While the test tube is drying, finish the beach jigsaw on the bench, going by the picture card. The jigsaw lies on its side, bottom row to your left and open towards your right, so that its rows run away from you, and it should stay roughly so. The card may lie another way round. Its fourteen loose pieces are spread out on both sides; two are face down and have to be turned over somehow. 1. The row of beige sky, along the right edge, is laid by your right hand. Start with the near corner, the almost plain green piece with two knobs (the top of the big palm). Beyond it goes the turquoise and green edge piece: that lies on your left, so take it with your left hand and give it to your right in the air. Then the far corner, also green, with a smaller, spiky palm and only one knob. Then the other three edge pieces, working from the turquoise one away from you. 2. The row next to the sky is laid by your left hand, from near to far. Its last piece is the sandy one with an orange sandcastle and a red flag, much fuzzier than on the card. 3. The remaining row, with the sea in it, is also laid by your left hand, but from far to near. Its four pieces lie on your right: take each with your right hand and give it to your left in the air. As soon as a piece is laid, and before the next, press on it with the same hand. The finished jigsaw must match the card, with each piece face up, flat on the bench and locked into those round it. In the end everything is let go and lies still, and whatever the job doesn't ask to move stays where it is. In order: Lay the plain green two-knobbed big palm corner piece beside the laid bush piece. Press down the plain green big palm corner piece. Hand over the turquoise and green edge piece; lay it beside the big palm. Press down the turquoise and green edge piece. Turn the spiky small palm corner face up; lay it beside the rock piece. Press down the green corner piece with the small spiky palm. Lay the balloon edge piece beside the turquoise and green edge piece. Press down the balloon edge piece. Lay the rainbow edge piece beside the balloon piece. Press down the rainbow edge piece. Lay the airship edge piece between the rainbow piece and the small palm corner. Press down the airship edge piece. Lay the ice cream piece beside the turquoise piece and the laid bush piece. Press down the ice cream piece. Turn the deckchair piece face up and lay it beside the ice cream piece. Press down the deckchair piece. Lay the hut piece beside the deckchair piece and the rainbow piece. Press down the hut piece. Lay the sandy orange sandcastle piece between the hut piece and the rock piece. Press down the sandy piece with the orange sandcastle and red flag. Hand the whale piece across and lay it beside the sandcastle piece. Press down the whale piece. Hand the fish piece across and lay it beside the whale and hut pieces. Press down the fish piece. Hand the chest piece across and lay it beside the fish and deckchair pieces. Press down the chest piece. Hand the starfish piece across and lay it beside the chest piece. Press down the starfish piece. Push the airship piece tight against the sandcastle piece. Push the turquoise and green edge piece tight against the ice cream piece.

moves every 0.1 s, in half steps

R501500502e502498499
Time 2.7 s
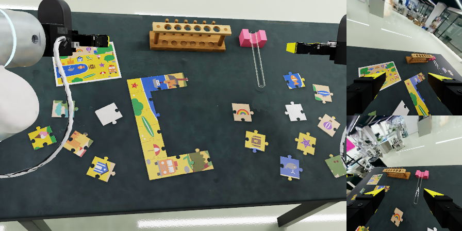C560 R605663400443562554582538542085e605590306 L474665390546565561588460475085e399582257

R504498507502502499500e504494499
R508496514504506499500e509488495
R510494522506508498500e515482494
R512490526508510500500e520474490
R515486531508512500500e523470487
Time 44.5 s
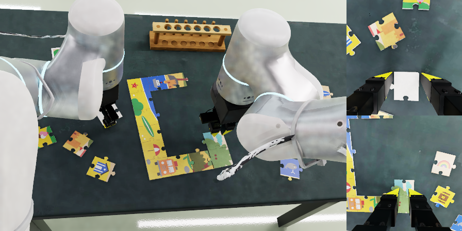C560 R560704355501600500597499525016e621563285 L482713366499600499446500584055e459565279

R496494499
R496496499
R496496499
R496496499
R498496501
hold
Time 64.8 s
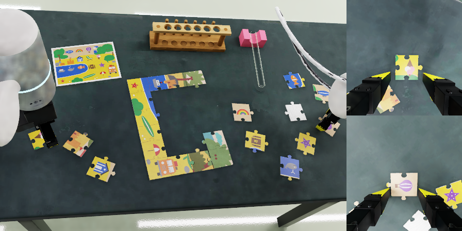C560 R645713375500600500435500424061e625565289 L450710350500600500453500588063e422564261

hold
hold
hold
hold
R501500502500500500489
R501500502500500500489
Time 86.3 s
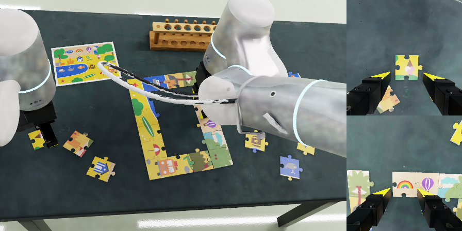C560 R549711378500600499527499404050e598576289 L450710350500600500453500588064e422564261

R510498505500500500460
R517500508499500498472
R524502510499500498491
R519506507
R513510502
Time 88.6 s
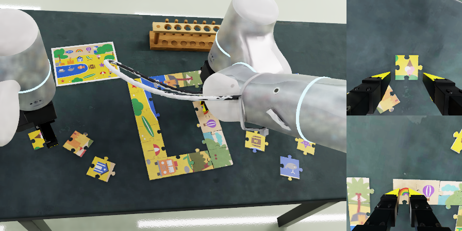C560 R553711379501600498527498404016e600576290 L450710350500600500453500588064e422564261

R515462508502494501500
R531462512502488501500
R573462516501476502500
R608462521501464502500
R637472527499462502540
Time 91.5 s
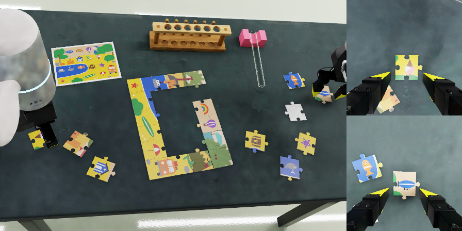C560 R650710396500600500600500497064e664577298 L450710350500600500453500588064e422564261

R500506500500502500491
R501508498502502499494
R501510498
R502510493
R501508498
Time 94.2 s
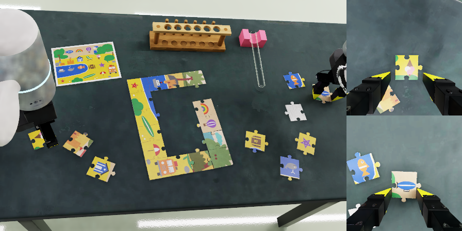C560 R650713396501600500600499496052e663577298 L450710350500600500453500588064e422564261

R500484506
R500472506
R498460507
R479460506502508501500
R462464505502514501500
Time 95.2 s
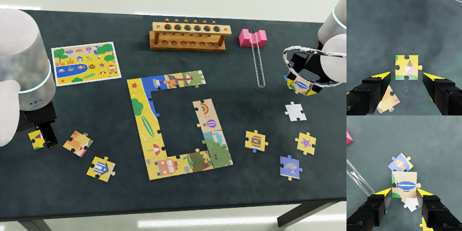C560 R620702395500600499586500449052e647572296 L450710350500600500453500588064e422564261

R344496495501546498500
R344496493501546498500
R344496493501546498500
R344498493502544499500
R346500494502544499500
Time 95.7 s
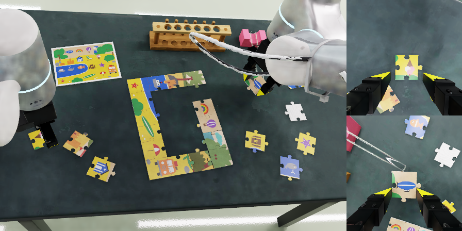C560 R584702394499600499551499414052e623573296 L450710350500600500453500588064e422564261

R363514494501540498500
R377526494501534498500
R409532493501522498500
R434532494499514498500
R463518496500508500500
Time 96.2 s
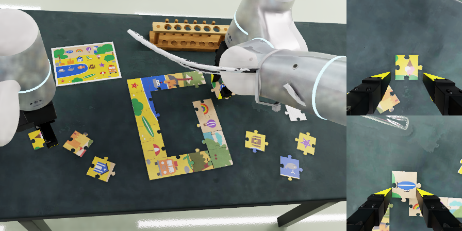C560 R562708392500600499527499404052e606578295 L450710350500600500453500588064e422564261

R484506501
R494500500
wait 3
R487500499
R479502498
R457506496
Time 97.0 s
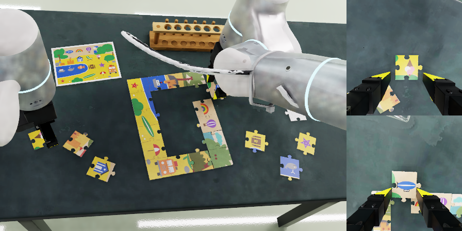C560 R559708393500600499527500404052e604579296 L450710350500600500453500588064e422564261

R442508494
R436510494
R438512493
R457514494
R474514495
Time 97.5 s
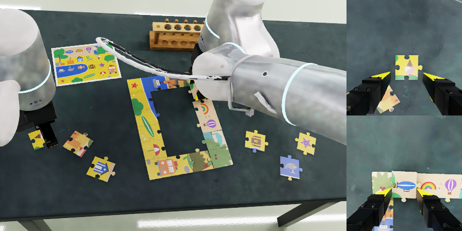C560 R546711391500600500527500404052e598584296 L450710350500600500453500588064e422564261

R489512497
R496508501
R500504500
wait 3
R502502499
R503502497500502500500
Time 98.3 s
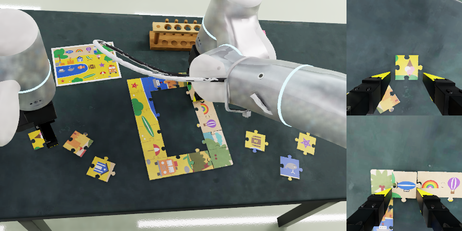C560 R545712391500600500527500404052e597585296 L450710350500600500453500588064e422564261

R503502497
R503500497
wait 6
R501500502
hold
hold
hold
hold
hold
R500500500500500500514
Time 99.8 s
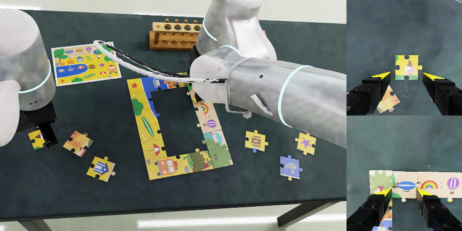C560 R546712391500600499526500404054e597585296 L450710350500600500453500588064e422564261

hold
R500500500500500500496
R500500500500500500488
R500500500500500500493
hold
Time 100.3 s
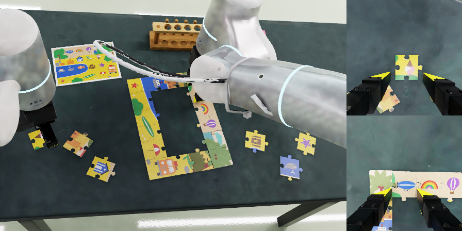C560 R546712391500600499526500404053e597585296 L450710350500600500453500588064e422564261

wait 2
R500496500500500500506
R500492500500500500506
R501492502
R501494502
R498496501
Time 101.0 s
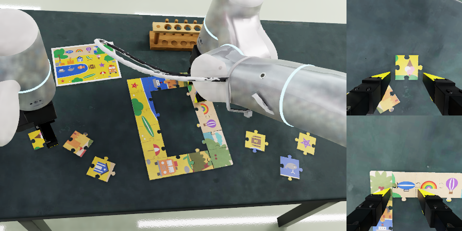C560 R546711391500600499526499403058e597584296 L450710350500600500453500588064e422564261

hold
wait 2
R504498505502500499460
R509498508500500500460
R517500514500500500471
R523500521500500500490
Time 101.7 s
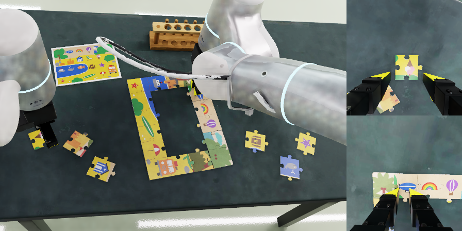C560 R547711392500600500527500404018e598584296 L450710350500600500453500588064e422564261

R521506515
R513510509
R506510500
R504510499
R503512497
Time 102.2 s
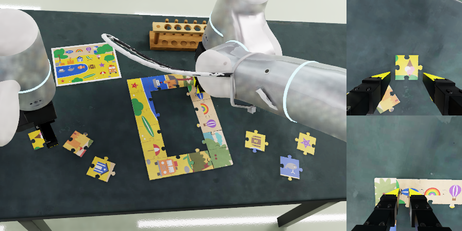C560 R549711394500600500526500403017e599585297 L450710350500600500453500588064e422564261

R503514497
R505516494
R503514495
R505514494
R505514494
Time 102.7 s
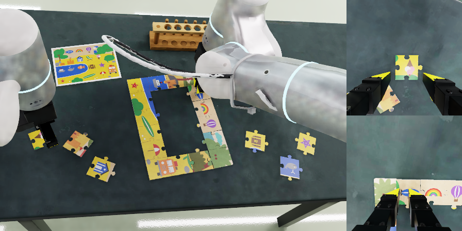C560 R549712394499600500526501403016e599585297 L450710350500600500453500588064e422564261

R505512494
R505512494
R505512494
R505512494
R505512494
R505512494
R505512494
R505512494
R503508497
R501502498
R503504497
R503504497
R502496499
R499488502
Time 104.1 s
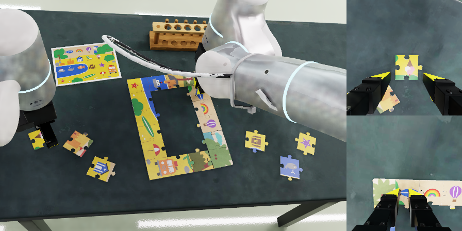C560 R550712394500600499526499403016e599585297 L450710350500600500453500588064e422564261

R499488504502500499540
R497488505502500499540
R499494502500500500528
R500500500500500500509
hold
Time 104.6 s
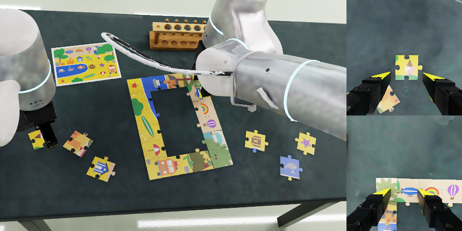C560 R549710394500600500526500403057e599584297 L450710350500600500453500588064e422564261

hold
hold
R501502498500500500460
R503502495500500500460
R504504491500500500472
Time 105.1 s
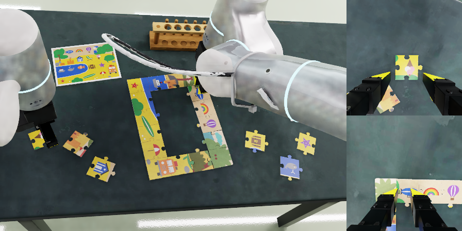C560 R550711394500600500526500403021e599584297 L450710350500600500453500588064e422564261

R503506489500500500491
R503508489
R502510493
R501508496
R501510498
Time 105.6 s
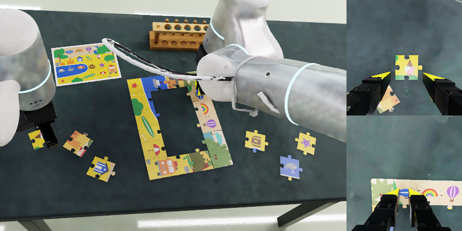C560 R550712393500600500526500403016e599584296 L450710350500600500453500588064e422564261

R503510495
R503512495
R501510496
R501508496
R501508496
R501508496
R501508496
R501508496
R501508496
R501508496
R501508496
R501508496
R500502500 L500506500498498501491
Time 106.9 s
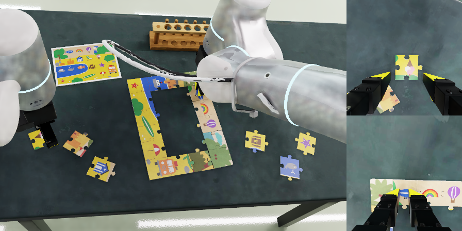C560 R550712392500600500526500403016e599584296 L450710350500600500453500588062e423565261

R497496505 L500510500498498501491
R497494505 L502510501500500500494
R497490505 L500510500
R498488501 L499508498
R498484501 L499506498
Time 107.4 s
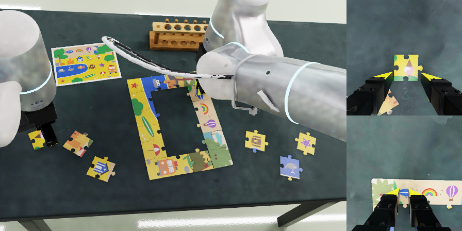C560 R550711393500600499526499403016e599584296 L450711350499600500452499588055e423565262

R499482502 L501506498
R499484502 L501506498
R499488502 L501504498
R499488502
R499488502
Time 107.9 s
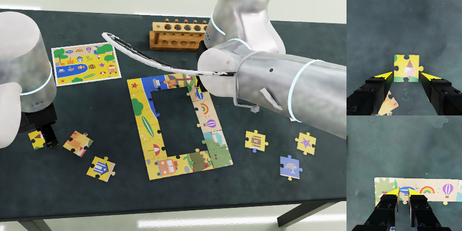C560 R550708393500600499526499403016e600583296 L450712350499600500452500588055e423565263

R499488502
R499488502 L500502500
R500488500
R501488502
R499488502
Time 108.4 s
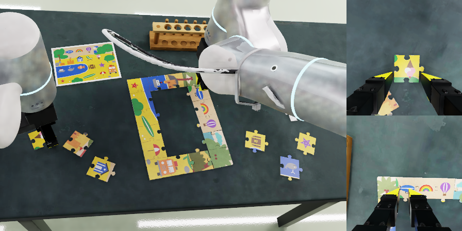C560 R550706393500600500526500403016e600581295 L450712350500600500452500588055e423565263

R500490500 L500500500
R498490501 L500502500
R501488502
R501490502
R501492502
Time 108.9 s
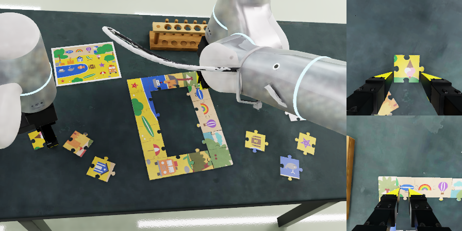C560 R550704393500600500526500403016e601581295 L450713350500600500452500588055e423566263

R499494502
R498496501
hold
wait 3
L500500500500500500488
L500500500500500500488
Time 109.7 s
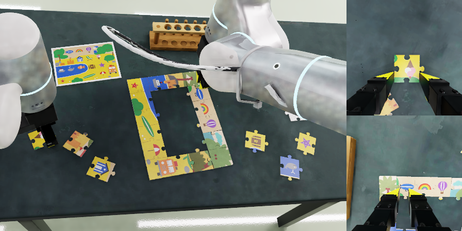C560 R550704393500600500526500403016e601580295 L450713350500600500452500588050e423566263

L500500500500500500494
L500500500500500500494
L500500500500500500494
L500500500500500500504
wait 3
R520496498500488500500 L500492506
R541494497500478500500 L499484511
R583490493498458501500 L499472511
R618492489498440501500 L500460508
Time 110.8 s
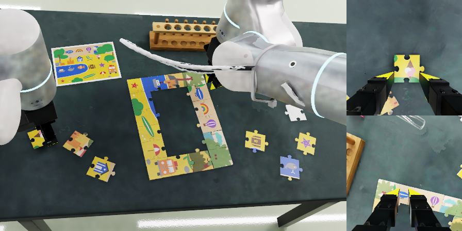C560 R560702392501600501552500414016e609577295 L450711350500600499453501588050e423565262

R642496486496436501540 L517458510
R651500482496432501540 L534462509502502499500
R650502480497430503535 L576464505502508499500
R650502480497430503516 L612460505502510499500
R650508480497432503506 L645470504502514499500
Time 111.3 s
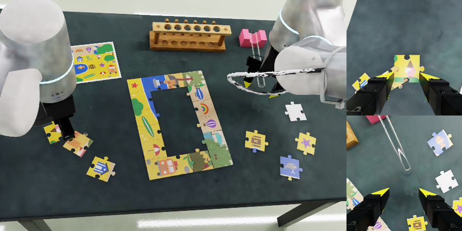C560 R595701390502600501595499469063e636571296 L464703351500600499455501589050e428562261

R648514480497434503500 L659482504502516499500
R632532481496442501500 L662494499501518502500
R618546483496450501500 L662498497501518502500
R580544483496468501500 L662500497501518502500
R552536485496486501500 L660500498500516500500
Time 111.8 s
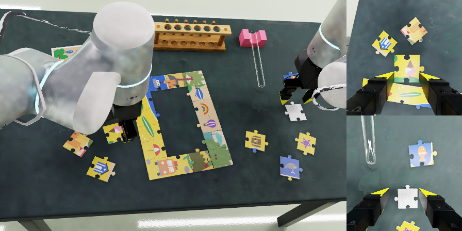C560 R622708387501600501599499515064e655572295 L501701351500600500464501593050e444562270

R521518494498494501500 L657502496500516500500
R507508496 L653504498501516502500
R501504498 L639516498501516502500
L626528497501514502500
L593536496501510502500
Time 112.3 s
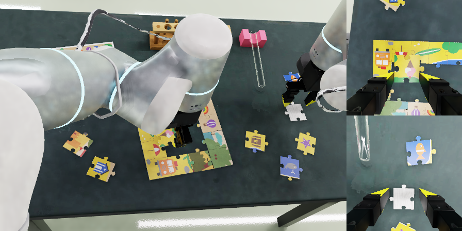C560 R624710387501600500599499516064e657572295 L532704351500600500474500597050e462565279

L565536496501508502500
L534522496
L516510499
L507500502
L503496503
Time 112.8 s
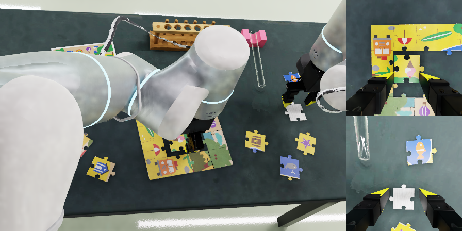C560 R624710386501600500599499516064e657573296 L539709350500600499477500597050e468568283

L503496503
L503496503
hold
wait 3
L509502502
L519504501
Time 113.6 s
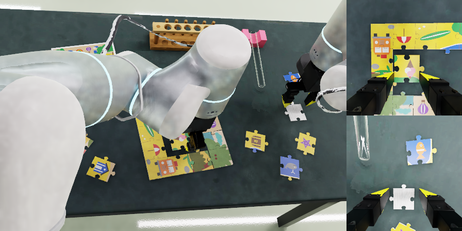C560 R624710386501600500599499516064e657573296 L540708351500600500476500597050e469568283

L538508502
L555512503
L552516502
L544518500
L522518498
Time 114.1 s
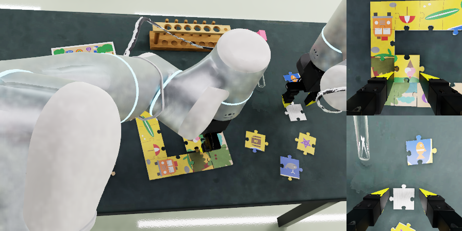C560 R624710386501600500599499516064e657573296 L550711352500600500476500597050e476571285

L508514500
L502508499
L500504500
hold
hold
hold
hold
L496502501
L496502501
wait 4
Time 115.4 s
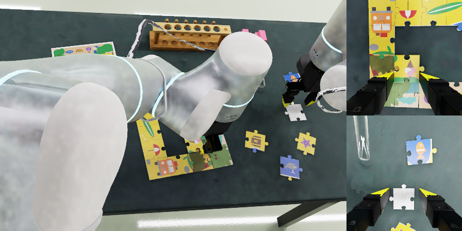C560 R624710386501600500599499516064e657573296 L551712352500600500477500597050e477572286

L498500501500498500514
hold
L500500500500500500496
L500498500500500500488
L500498500500500500493
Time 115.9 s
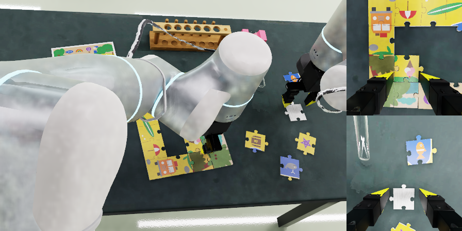C560 R624710386501600500599499516064e657573296 L550712352500600500476500597051e477572286

hold
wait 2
L500496500500500500506
L500490500500500500506
L500492500
L502494501
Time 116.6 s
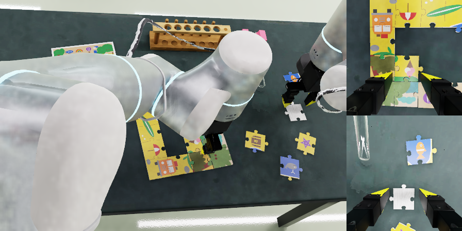C560 R624710386501600500599499516064e657573296 L550711352500600500476500597056e477572286

hold
hold
L496498499500500500460
L489498499500500500460
L483498499500500500474
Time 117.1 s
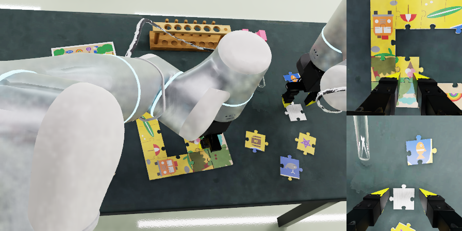C560 R624710386501600500599499516064e657573296 L550711351500600500476500597023e476571285

L477500498502500499493
L481504499
L484508496
L491510496
L493512496
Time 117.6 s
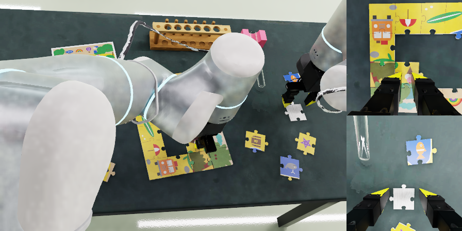C560 R624710386501600500599499516064e657573296 L547712351500600501476499597017e474571285

L493510498
L495510497
L496508499
L498506499
L498506499
L498506499
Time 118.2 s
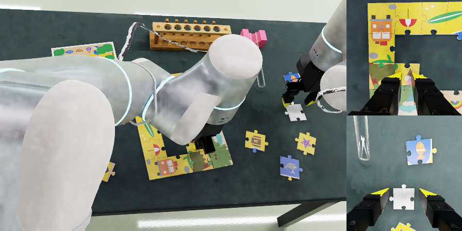C560 R624710386501600500599499516064e657572295 L546713350500600501476499597016e474571285

L498504499
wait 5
R501482489
R503464480
R504422463
R507390450
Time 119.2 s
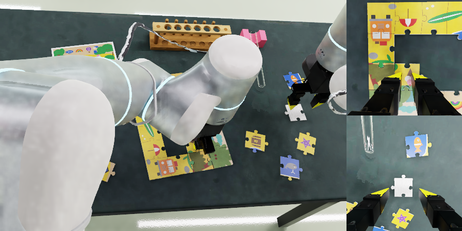C560 R625702380502600498599498516064e661568289 L546713351500600501476499597016e474571285

R504374449
R503376451506500505500
R501410466506500505500
R500442479
R501474489
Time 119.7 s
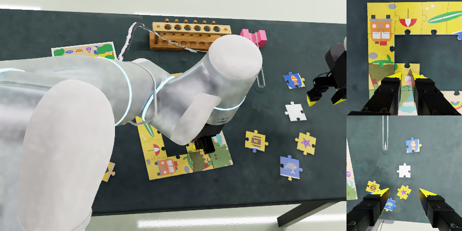C560 R626681371500600500599500516064e673561273 L546713351500600501476499597016e474571285

R501490496
hold
hold
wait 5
R499518511 L501494504
R497536520 L505486509
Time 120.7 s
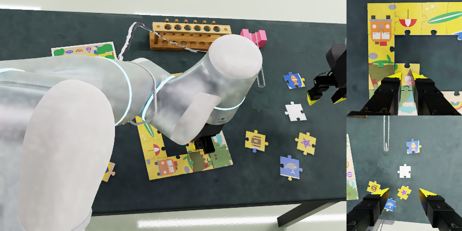C560 R625682372500600501599500516064e672561275 L546713351500600500476500597016e474571285

R495576535 L504474507
R494606545 L506462507
R497620547495500497500 L508450506
R498620544494500495500 L508442506
R497592534 L508456506
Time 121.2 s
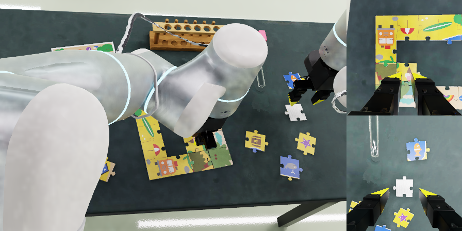C560 R624704383500600501599500516064e660568290 L546706351499600499476500597016e473568282

R498566521 L509472508
R497534511 L507486504
R497514505 L507490502
R496504501 L507490502
R496502501 L507490502
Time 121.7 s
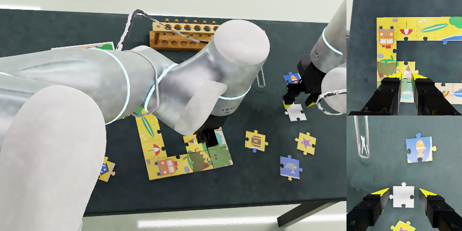C560 R624710385501600500599499516064e657572295 L546704351499600500476500597016e473567281

L505492503
L502496501
hold
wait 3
R502482491
R503464480
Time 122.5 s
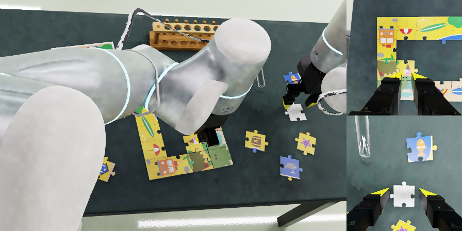C560 R624709384501600500599499516064e658571293 L546704351500600500476500597016e473567281

R506422463
R510390449
R507376446
R504376449
R502410464
